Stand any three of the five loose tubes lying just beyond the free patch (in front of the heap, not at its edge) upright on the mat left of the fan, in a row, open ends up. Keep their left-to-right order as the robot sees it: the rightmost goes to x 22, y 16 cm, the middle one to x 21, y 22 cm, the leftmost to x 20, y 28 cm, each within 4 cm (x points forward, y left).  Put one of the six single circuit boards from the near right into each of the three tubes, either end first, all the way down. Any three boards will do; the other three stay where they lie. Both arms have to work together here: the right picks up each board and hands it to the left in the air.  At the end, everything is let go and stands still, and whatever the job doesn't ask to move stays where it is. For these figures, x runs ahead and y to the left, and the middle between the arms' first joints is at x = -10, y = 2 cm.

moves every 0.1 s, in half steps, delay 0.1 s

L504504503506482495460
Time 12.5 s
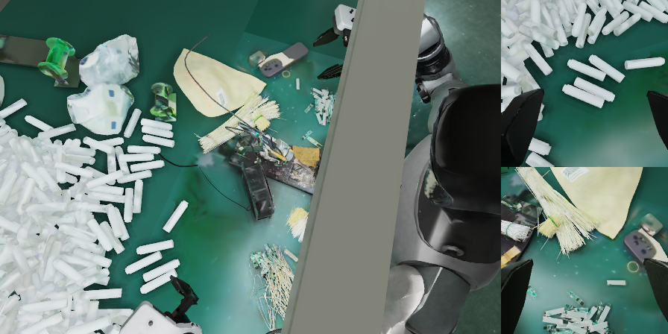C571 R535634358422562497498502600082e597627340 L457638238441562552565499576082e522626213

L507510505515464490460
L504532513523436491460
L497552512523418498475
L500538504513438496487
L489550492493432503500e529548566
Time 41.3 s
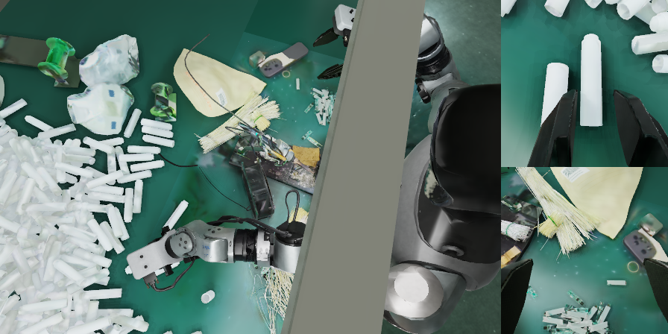C571 R535634358422562497498502600082e597627340 L441673254430569481457482589028e517629257

L501516506
L503510505
L504506505
L504506505
L504504503
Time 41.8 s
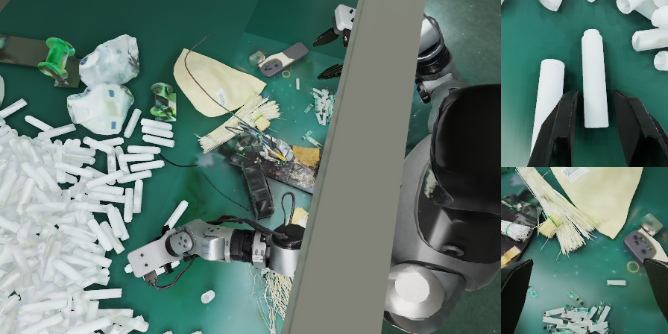C571 R535634358422562497498502600082e597627340 L440674255430569481458482589028e516628255

L503506501
L503504501
L503504501
hold
hold
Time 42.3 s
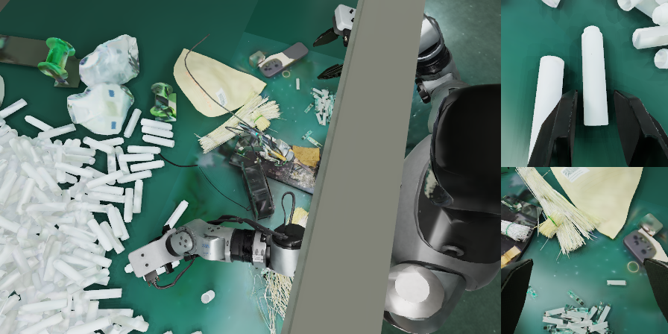C571 R535634358422562497498502600082e597627340 L441675255431570481457481588028e516628255

hold
hold
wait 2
R505508497504492494460 L500500500500500500484
R511516495508484489460 L500500500500500500484
R523530493516472483460 L500500500500500500490
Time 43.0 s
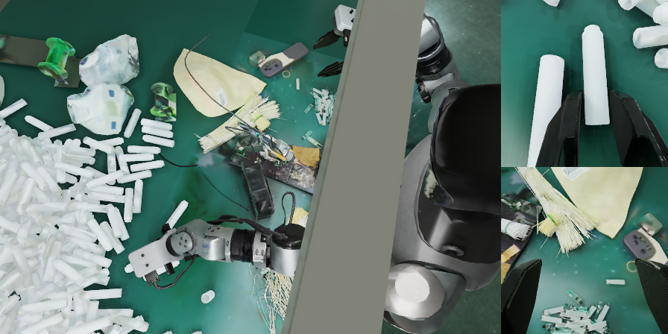C571 R536635358423563497496501600059e598627340 L441675255431570482457481588020e516628256

R531534490520464482469 L500500500500500500494
R538538491525460479482e552468488 L504472498516486497494
R538538491529460482493e552464488 L507444497531472496494
R537538489528458484500 L523430491556450493504
R534536488527460487500 L533428482571436491500
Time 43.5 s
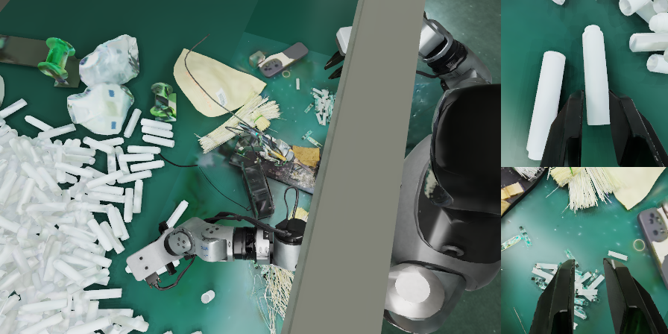C571 R544644356436576490470488595020e608622338 L442670256434573483448472580018e517627259

R539540493528460484500 L552446479583428487500
R541544494529462482500 L562458477585428488500
R542546495527462478500e529464491 L570470480586428490500
R542548495526464476500e524460495 L573474481585426493500
R540546496525466473500 L575478484584426495500
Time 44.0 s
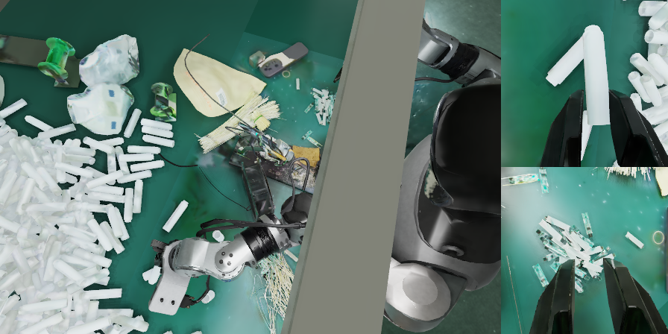C571 R553653355451587489442477578019e614617335 L454659253446584500417447516018e521622269

R538544495523468474500 L575482486584424495500
R537542498519470466500 L574484489584424495500
R534540497518472463500 L574488491582422496500
R530538499515476457500 L568494494582422496500
R530536497512480456500 L564500496581420497500
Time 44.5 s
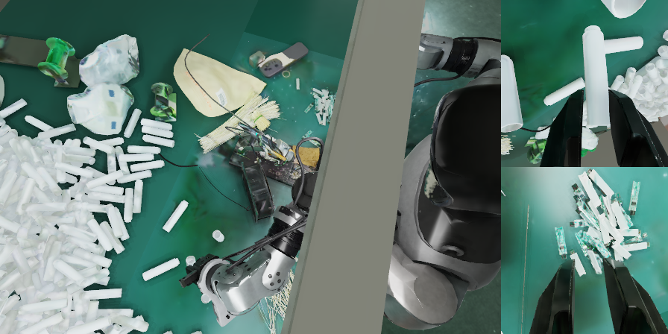C571 R561662354476597495420483558019e614610337 L471655251443580520429465439018e525614277

R522534496510484460500e460468537 L547512497569432496500
R520534495506488466500e460474532 L534522502560442496500
R515524495503494479500 L514516502537466498500
R513516494498500492500 L504504503518484500500
R511506499 L496498502
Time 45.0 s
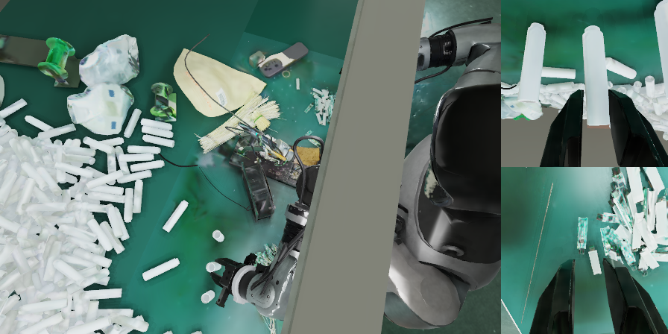C571 R564668353499600500412499547019e607606344 L479658250436572525463500407018e527610279

R504502503 L495496503
L493494503
L493494503
L493494503
L494496501
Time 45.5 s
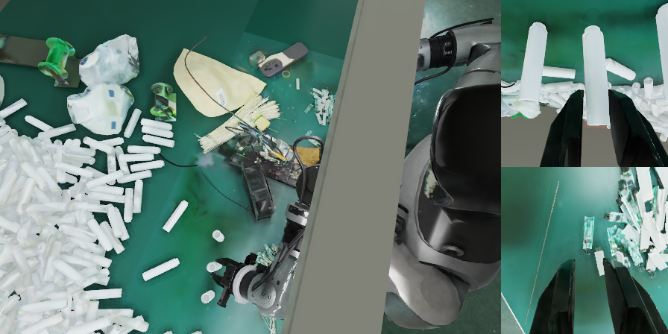C571 R565669353500600499412500547019e607606344 L480658251435572526464501407018e527610279

L496496500
hold
hold
hold
R499516498500504500500 L501514502495502503500
R497532495500506500500 L501526502487502506500
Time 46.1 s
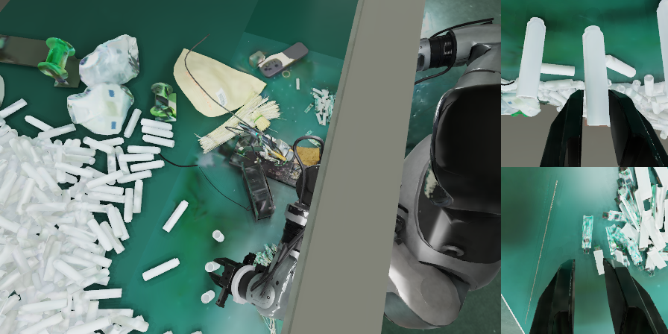C571 R564669353499600500412500548019e607606344 L479658251435571526464500407018e527610279

R502538495501506497500 L501530502489500505500
R507536497 L501524502
R506530499 L501520497e511524499
R504528500 L504520498e511526499
R504518500 L499510498
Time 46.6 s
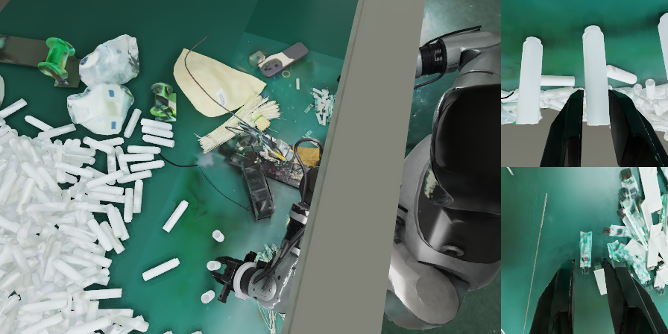C571 R564675353499600500414499550019e605610344 L479662251433570523463495407018e529614280

R504508500 L501506497
L503508496
L505508496
L505508496
L505508496
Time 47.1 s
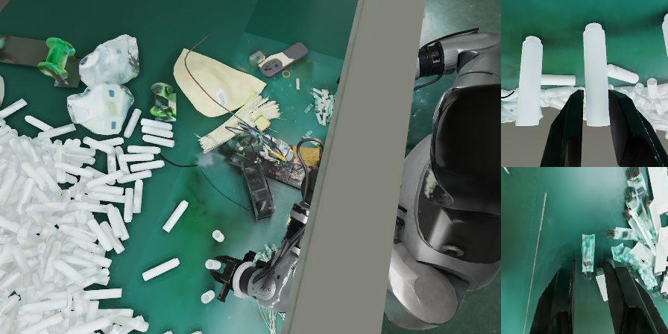C571 R564677353500600500414500551019e605610344 L478663252432570524463495407018e530616280

L505506496
L505506496
L505506496
L505506496
L505506496
L503504496
L503504496
L503504496
L503504496
L503504496
L503504496
L503504496
L503504496
L503504496
R502504499 L503504496
R502508499 L503504496
R502508499 L503504496
R502508499 L503504496
R501506497 L503504496
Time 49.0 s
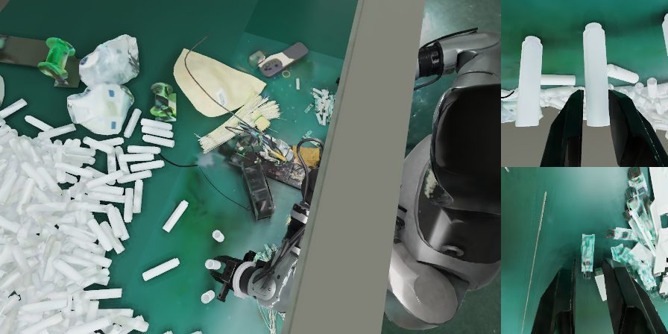C571 R564677353500600501413500549018e605611344 L478663252432569524463495407018e530616280

R501506497 L503504496
R501506497 L503504496
R501506497 L503504496
R501506497 L503504496
R501506497 L503504496
R502506499 L503504496
R502506499 L503504496
R501506497 L503504496
R501506497 L503504496
R501506497 L503504496
R501504497498502501482 L503504496499500498514
R501500497498502501482 L505504496499500498510
R505500496497502499492 L502500504502502499506
R504500498497502499493 L496492506
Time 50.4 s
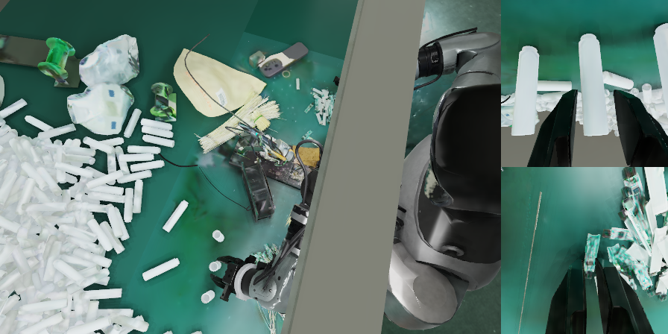C571 R563677353499600501413499549007e605611344 L479664250433571521464495407028e530616279

R503500496497502499493 L496492506
L497494504
hold
hold
hold
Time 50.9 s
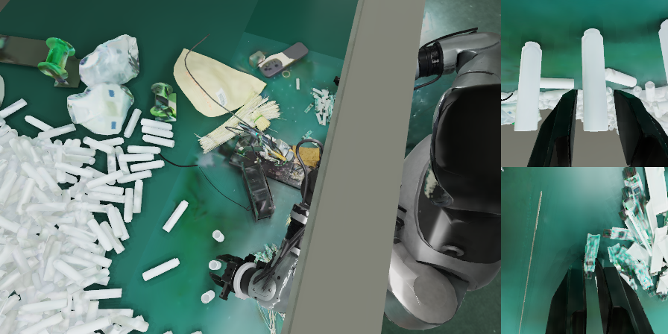C571 R564677353499600501413499549007e605610344 L479664251433570523464495407028e530616279

hold
hold
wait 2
R496486495495498503493 L507488497
R490472489491496504493 L513476496
R474454477485494510493 L526456490
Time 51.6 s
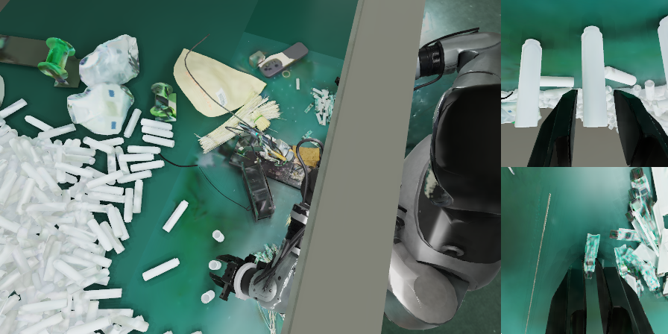C571 R565676352501600498414502550007e605610344 L479662251432570523464495407028e530615280

R456444468482492513493 L535444490
R450444460479490512493 L511436486483514506500
R450446455479490512493 L483438488468530513500
R453448454479490512493 L441426493446552521500
R457450452479492512493e482480513 L416414496431564526500
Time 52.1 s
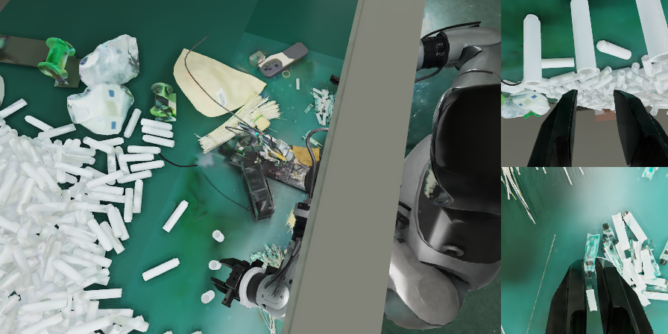C571 R557666344494598482411503546007e604608345 L480650248431569522455483413028e530612280

R454450451479492512493e478476515 L409414510422568535500
R455450448478492515493 L416420518419568543500
R454450446476494516493 L429428527421562553500e483514484
R458452449478494515493 L439428529426560562500e482520480
R458450449478492515493e478488510 L456436537429558569500
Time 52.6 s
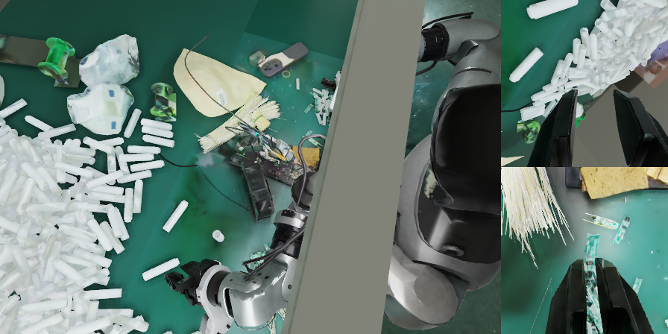C571 R548656333487593465409502541007e600606348 L464634249423561518437431464028e523614275

R462452447478492515493e478484510 L467438538434558576500
R463452447478492515493 L480438545439560582500
R463452445477494517493 L491438546443560585500
R463452447477494517493 L507442552447560588500e510592429
R466452448477494517493 L518444556449560589500
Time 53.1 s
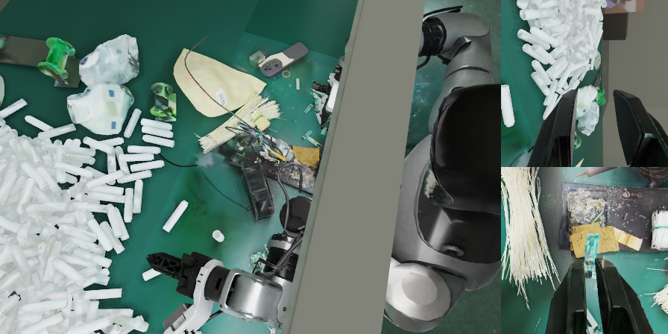C571 R540645321479583449406498535007e595606349 L458626254409528531479405525028e522626266

R466452448477494517493 L530442563452564589500
R466452448477494517493 L539444563454566589500
R466450448478494519493 L550458558453564582500
R467450449478494519493e471506505 L558460557456564583500
R469450448476494520493 L571462555457564582500e527506376
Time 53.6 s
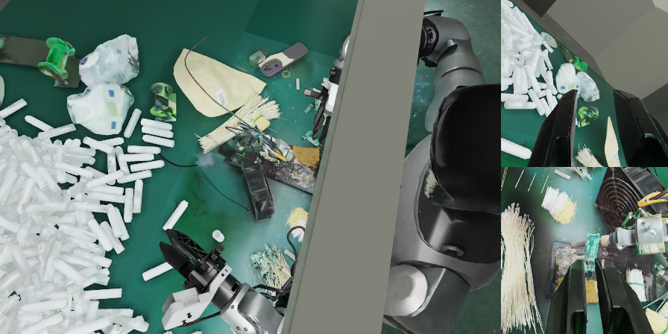C571 R532635310471570434406490532007e589609350 L465618263426494567552432552028e528643241

R469450448476494520493 L579468549456564581500
R469448448475496523493 L591472543457564576500
R467448449478496524493 L600474537453564573500
R467448449478496524493 L614474530449562569500
R467448449476496525493 L626474526445562566500
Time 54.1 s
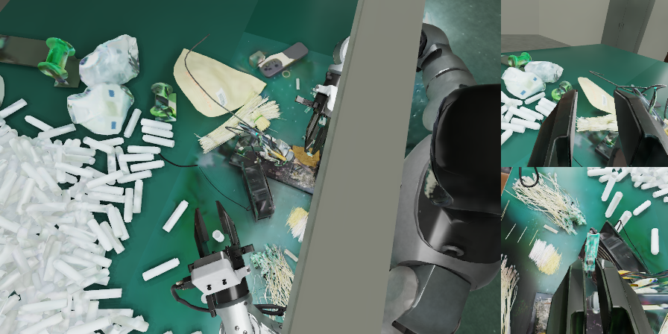C571 R525623298464551422407480530007e582613350 L485612274475495597596492525028e529638219

R470450450476496525493 L636472521441560557500
R467450449475496527493 L644470518436556551500
R470460452479496526493 L624478514440544537500
R473472457482496522493 L600492510447532528500
R481486478491498513493 L552502502469516510500
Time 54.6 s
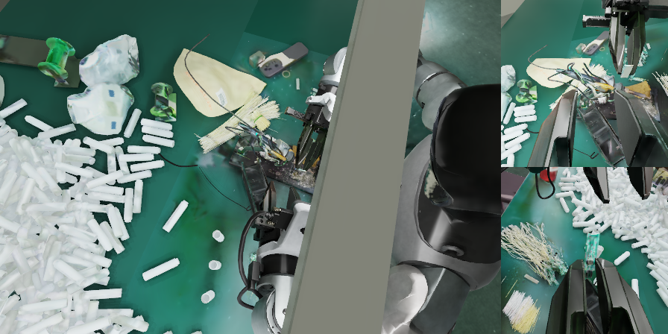C571 R519614287460528413410470531007e573619348 L513605280509538592591534476028e520619211

R488492493497500508493 L521504497487504500500
R492496502
R494494501 L496492497
R494494501 L496490497
R494494501 L496488497
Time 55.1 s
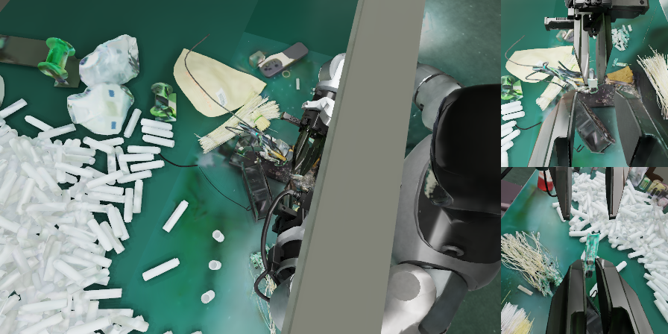C571 R518613285460524411410469532007e572621347 L518607280513549586589533467028e517613212

R496496500 L495488498
L496494497
L497496499
hold
hold
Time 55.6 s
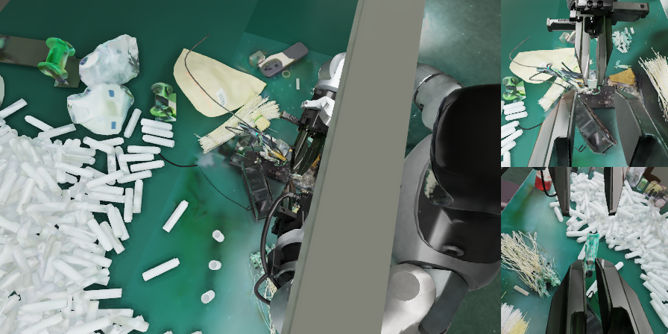C571 R517613285459524412411467532007e571621347 L518606280512548587589534469028e517613212

hold
L501506511
L502512523
L505516529
L506518526
L504516518e498496501
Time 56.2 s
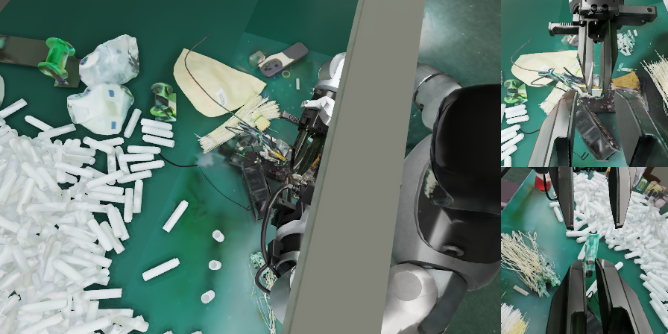C571 R517612285459524412411467532007e571621347 L517607283512547588589535470028e516613214

L504514513e502494495
L505508506
L504504505
hold
hold
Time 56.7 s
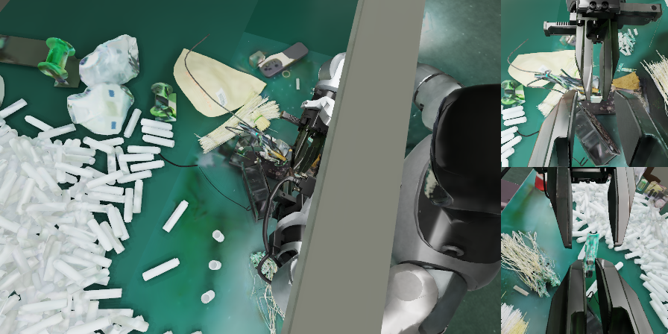C571 R517612285459524412411467532007e571621347 L518609285512548587589535469028e516612214

L500502500500502500472
L500502500500502500472
L500502500499500498485
L500502500498500501493
L500502500498500501493
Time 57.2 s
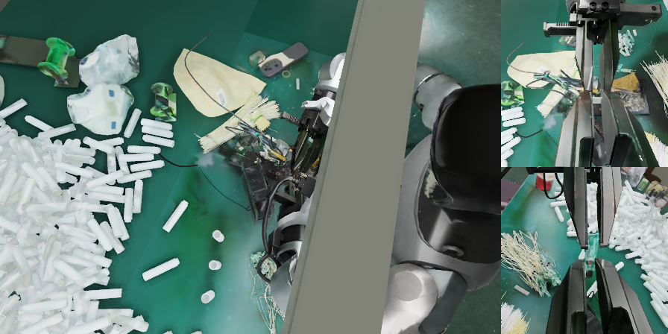C571 R517613285460524412411467532007e571621347 L518609285512547587589534469007e516613214

L500502500500500500493
hold
hold
hold
hold
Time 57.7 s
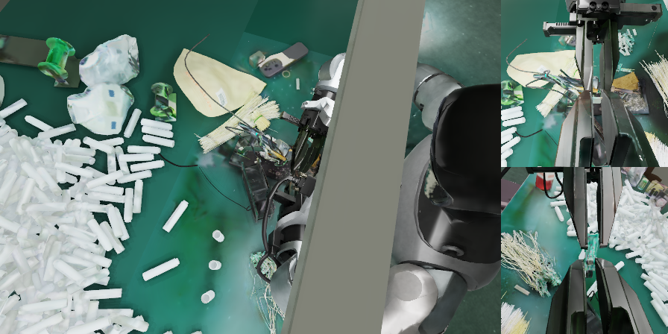C571 R517613285460524412411467532007e571621347 L518609285512547587589534469007e516612214

R498498501500500500514
R498498501500500500512
R501498502500500500510
R501502502
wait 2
R504506513 L484508485497490495493
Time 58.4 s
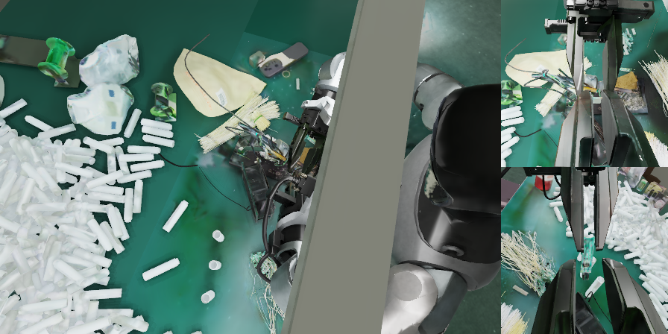C571 R517612285459524412411466532018e572620347 L518609285513548587589534468007e516613213

R508510527 L467520473495480489493
R516520548510508489500 L443544461491468486493
R522528560520516477500 L427558455491464486493
R542552573534530455500 L418566453489460487493
R558570574540536441500 L413564453489460487493
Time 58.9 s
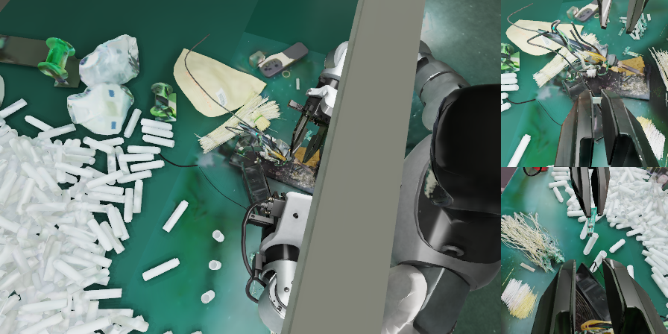C571 R520618294456536418411474536018e579617349 L509619278503552585596521484007e522617208

R564586578547540436500 L412566451487458486493
R564590578547540436500 L411570449483458484493
R558598581546540438500 L413572448482456480493
R556602584547538440500 L412572447480452476493
R551612584547534444500 L428568452480454476493
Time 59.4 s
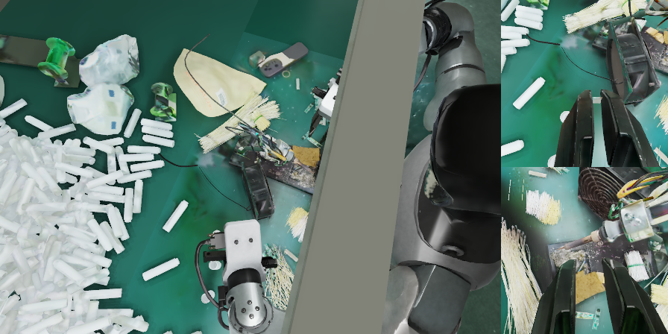C571 R532636312463579451418497557018e587603351 L490634268484562577599508514007e526620205

R549616588547532444500 L443560461481458478493
R537624591547526449500 L471546476489476485493
R529626593549522450500 L488534488493488495493
R519614582545516459500 L496520497
R512598567541512465500 L498514501
